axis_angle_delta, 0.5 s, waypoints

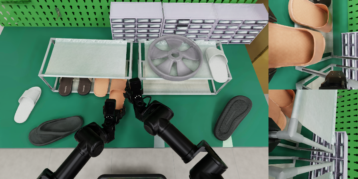R 626 25 140, 90 24 -37, 26 -96 1, 12. L 525 103 56, 83 -5 -55, -5 -100 0, 84. Camera 153 1 969, 46 0 -89, 2 -100 1

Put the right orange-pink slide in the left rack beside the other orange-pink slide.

right position: 0.0 0.0 0.0; rotation: 0.12 0.66 0.74 0.1; gripper: 0.0
left position: 10.8 -0.2 -1.6; rotation: -0.03 0.61 0.79 0.7; gripper: 4.3
